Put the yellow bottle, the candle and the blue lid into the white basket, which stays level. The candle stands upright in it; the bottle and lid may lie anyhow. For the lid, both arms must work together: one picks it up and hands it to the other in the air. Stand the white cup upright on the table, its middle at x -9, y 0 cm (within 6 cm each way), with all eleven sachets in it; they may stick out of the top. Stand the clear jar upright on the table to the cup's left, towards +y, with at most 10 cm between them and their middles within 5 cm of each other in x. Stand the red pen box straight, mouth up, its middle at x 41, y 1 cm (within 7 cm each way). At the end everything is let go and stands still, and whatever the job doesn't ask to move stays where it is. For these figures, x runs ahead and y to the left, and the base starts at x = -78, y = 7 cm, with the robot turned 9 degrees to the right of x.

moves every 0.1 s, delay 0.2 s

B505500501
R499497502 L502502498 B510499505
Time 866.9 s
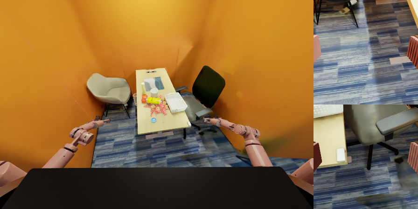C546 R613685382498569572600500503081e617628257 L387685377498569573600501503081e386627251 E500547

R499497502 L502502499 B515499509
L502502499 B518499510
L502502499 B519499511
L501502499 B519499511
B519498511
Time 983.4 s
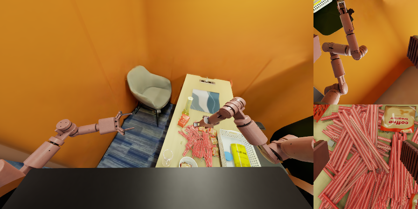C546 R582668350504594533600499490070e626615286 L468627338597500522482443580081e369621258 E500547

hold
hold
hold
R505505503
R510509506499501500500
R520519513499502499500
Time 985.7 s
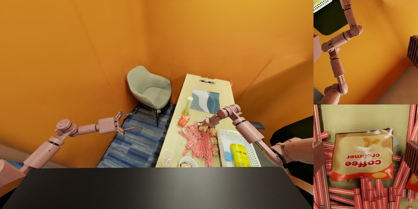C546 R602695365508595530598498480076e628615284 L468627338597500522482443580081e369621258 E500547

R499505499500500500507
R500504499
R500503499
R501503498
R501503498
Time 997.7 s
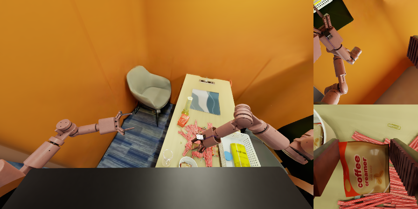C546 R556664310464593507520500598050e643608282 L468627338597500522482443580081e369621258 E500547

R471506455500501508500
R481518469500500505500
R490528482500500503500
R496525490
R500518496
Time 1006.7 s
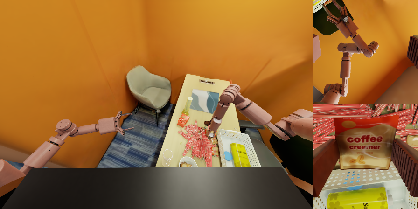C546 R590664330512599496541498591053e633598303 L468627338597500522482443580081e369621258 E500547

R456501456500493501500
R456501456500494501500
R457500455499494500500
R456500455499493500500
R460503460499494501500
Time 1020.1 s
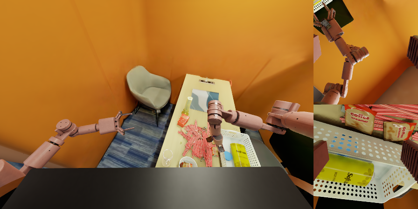C546 R603669318544590504491500600071e629594308 L468627338597500522482443580081e369621258 E500547

R502500502
hold
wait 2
R502505504
R504509508
R507518518
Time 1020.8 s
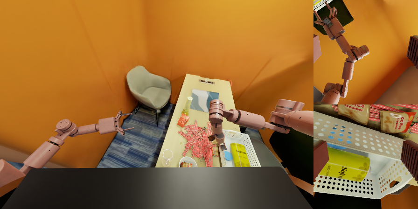C546 R606669321546589505489500599071e631592308 L468627338597500522482443580081e369621258 E500547

R510527527
R512529528
R512529528
R508520519
R505511510
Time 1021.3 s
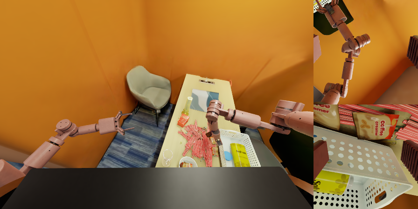C546 R611682333546589505489500599071e632593308 L468627338597500522482443580081e369621258 E500547

R502506505
hold
hold
hold
R500505499
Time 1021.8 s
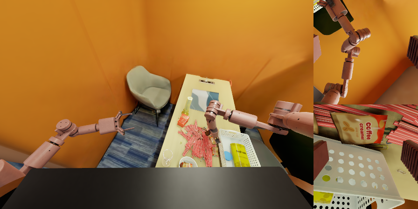C546 R613686338546589505489500599071e630594307 L468627338597500522482443580081e369621258 E500547

R501510498500501500500
R504519497
R506526497
R506520497
R504512498
R502506499499500500491
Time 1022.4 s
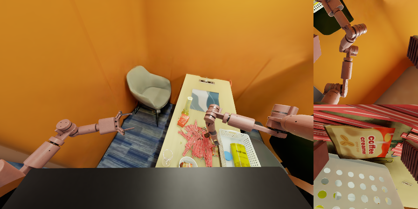C546 R614695337546589505490500600071e629597305 L468627338597500522482443580081e369621258 E500547

R501501499499500500491
R500500500500501500486
R500501501501501500489
R500500500501501500491
R500500500501501500493
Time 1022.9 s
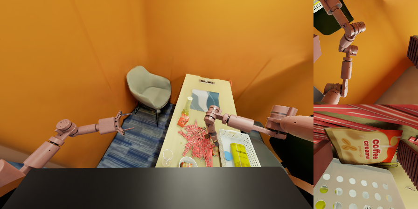C546 R615696336546589504489502599063e629598305 L468627338597500522482443580081e369621258 E500547

R500499500500501500494
R500498500500501500494
R500496501500500500504
R500495500
R498492501
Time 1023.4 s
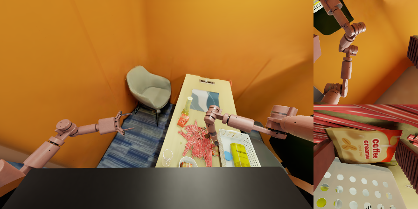C546 R615696336546589504490501600061e629597305 L468627338597500522482443580081e369621258 E500547

R496490502
R491482503
R488475503
R491481503
R494488503
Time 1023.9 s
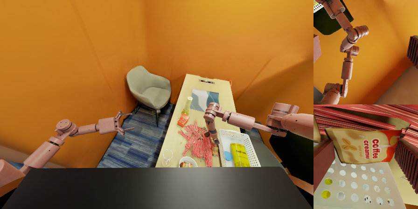C546 R613689337546589503490502599061e629596307 L468627338597500522482443580081e369621258 E500547

R497494502
hold
hold
hold
R500494500500500500507
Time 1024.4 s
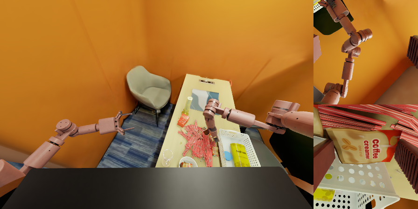C546 R610684338546589504490501599061e628593309 L468627338597500522482443580081e369621258 E500547

R500488499
R497475497501501501500
R493464495
R482464487500502503500
R471467478501504505500
R463480471501505506500
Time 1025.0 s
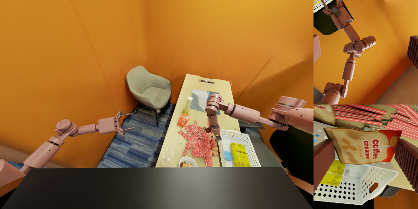C546 R608672335545589503492501600061e629590310 L468627338597500522482443580081e369621258 E500547

R456493465500505508500
R454499462500505508500
R454501462501506507500
R453501462500506507500
R453502462500506508500
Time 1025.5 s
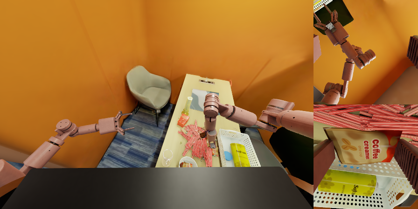C546 R586664317533594500504499600061e621595310 L468627338597500522482443580081e369621258 E500547

R454502462500506508500
R454501461500505507500
R456502463501505507500
R458504465500505507500
R470515475500503505500
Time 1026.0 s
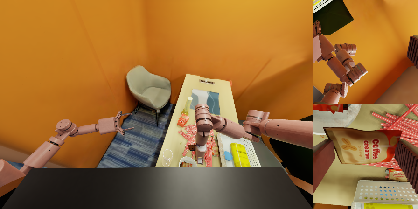C546 R561665296520598498517499599061e605605303 L468627338597500522482443580081e369621258 E500547

R481525484500502503500
R492529491
R499530497
R501523499
R501516499
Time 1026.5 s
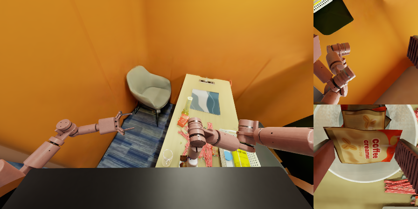C546 R549676287513599497522500598061e599611295 L468627338597500522482443580081e369621258 E500547

R501508500500500500514
R501501500500500500510
R500500500500500500506
hold
hold
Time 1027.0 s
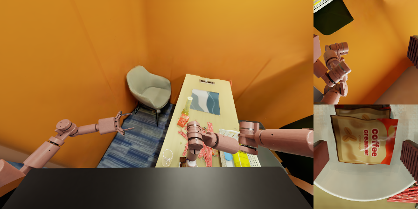C546 R550682287513599497522500598070e601612293 L468627338597500522482443580081e369621258 E500547

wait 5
R500493500
R500486500
R502472501
R505460502
R520469506500499498500
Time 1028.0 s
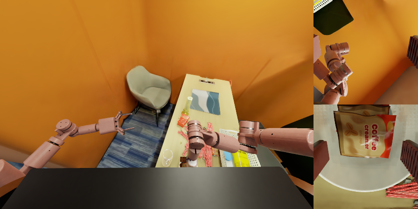C546 R550677286514599497522500598070e601611294 L468627338597500522482443580081e369621258 E500547

R536481510499498496500
R551492514499499495500
R560499516500499494500
R564500516499499494500
R565500516499499494500e556478507
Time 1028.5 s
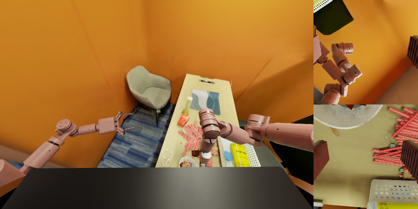C546 R568665291519598496519500598070e610606300 L468627338597500522482443580081e369621258 E500547

R559500515500499494500e550477505
R552500514499499494500
R536500509499499496500
R522500505
R509500502
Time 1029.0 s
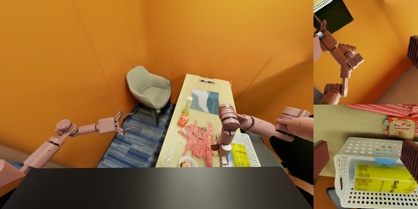C546 R599665299530595494517501599070e635597302 L468627338597500522482443580081e369621258 E500547

R502500501
hold
hold
R501505504
R502510508500499499500
R504522519
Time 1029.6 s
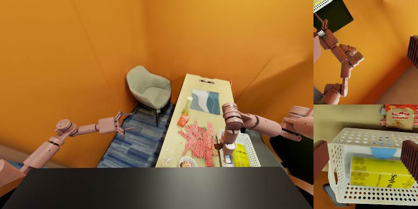C546 R602665300530595495516500599070e640595301 L468627338597500522482443580081e369621258 E500547

R505532528500498498500
R507534529500498498500
R506534528500498499500
R506524520
R503514511
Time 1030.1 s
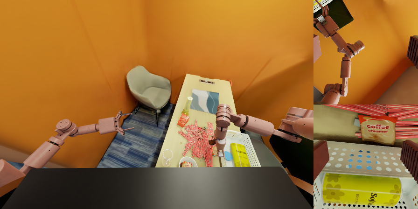C546 R605680313532595496513500599070e639596300 L468627338597500522482443580081e369621258 E500547

R501507505
hold
hold
hold
R502505499501499500500
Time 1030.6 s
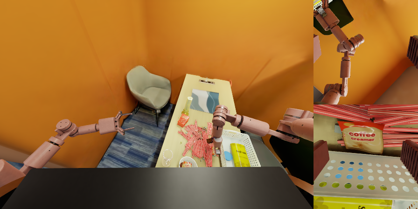C546 R606685317533594496512500599070e639597300 L468627338597500522482443580081e369621258 E500547

R505510499501499501500
R509518497501499503500
R513525497501499503500
R511521497500499501493
R507514498500500500493
R503506499500500500488
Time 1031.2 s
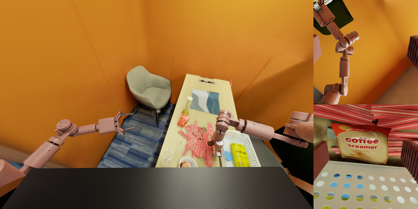C546 R609694317529596499510498599070e643598296 L468627338597500522482443580081e369621258 E500547

R501501499500500500492
R500500500500500500488
R500500500500500500490
R500500500500500500491
R500500500500500500492
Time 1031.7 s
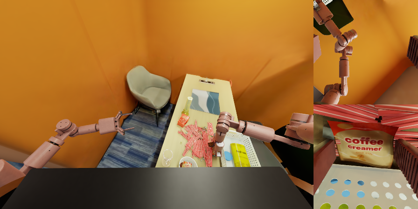C546 R611696316529596499510498599059e644599295 L468627338597500522482443580081e369621258 E500547

R500499500500500500492
hold
R500497500
R500494500
R497492501
R495490501
R492482502
R489475504
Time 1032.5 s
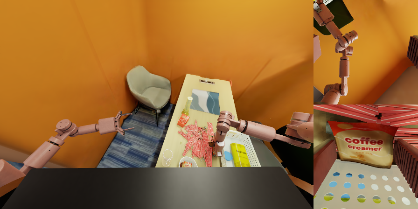C546 R610694316530595499510498600058e644598296 L468627338597500522482443580081e369621258 E500547

R490480504
R493487503
R497494501
hold
hold
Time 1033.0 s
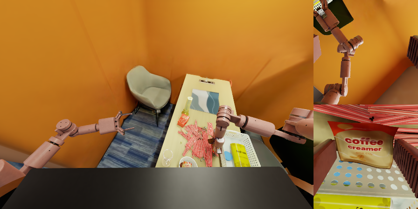C546 R606685318530595499510498600058e642596299 L468627338597500522482443580081e369621258 E500547

hold
R499492500500500500507
R499485500
R494471498
R489459495500501501500
R473463487501502503500
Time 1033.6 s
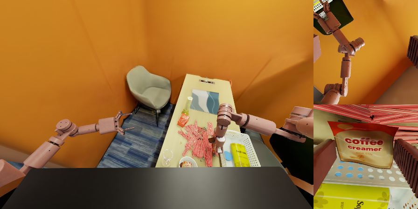C546 R605679317530596498510499600058e641595301 L468627338597500522482443580081e369621258 E500547

R460470480501502504500
R449484474500501505500
R443497471500502505500
R441501469500503505500
R442501468500503505500
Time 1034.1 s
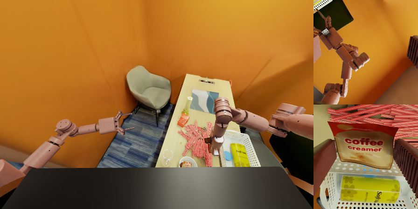C546 R586664307524597498515498599058e628597305 L468627338597500522482443580081e369621258 E500547

R443501468500502505500
R443501469500502505500
R456510475499502504500
R468519481
R483527490
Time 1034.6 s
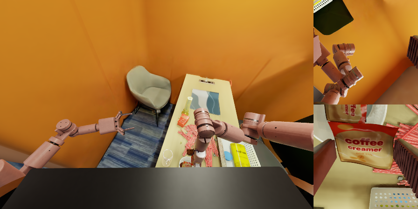C546 R556666290515599497521500598058e603606301 L468627338597500522482443580081e369621258 E500547

R494533496500500501500
R500527498
R502518499
R501509500500500500514
R501502499500500500509
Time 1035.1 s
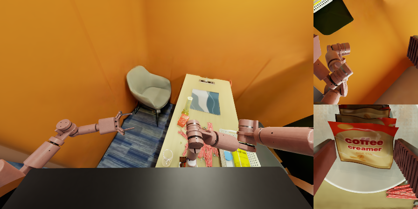C546 R549679286513599497522500598058e600611295 L468627338597500522482443580081e369621258 E500547

R500500499500500500505
hold
hold
hold
hold
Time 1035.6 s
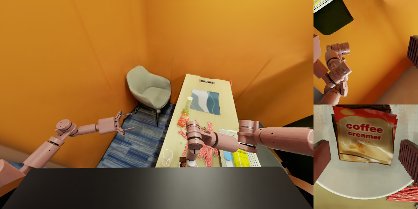C546 R549681286513599497522500598067e600611295 L468627338597500522482443580081e369621258 E500547

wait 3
R500493501
R500486501
R500471503501501501500
R501458506502502501500
R502462522508508504500
R504468535513513508500
